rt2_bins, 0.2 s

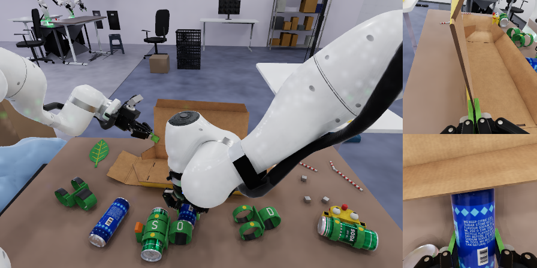R 331 43 22, 8 -2 -100, -16 -99 1, 54. L 623 193 96, -21 -87 -45, -96 9 27, 4. Camera -113 2 595, 84 1 -54, 2 -100 1

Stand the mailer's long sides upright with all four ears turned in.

0 130 128 128 128 127 129 215 128 128 128 128 128 128 255
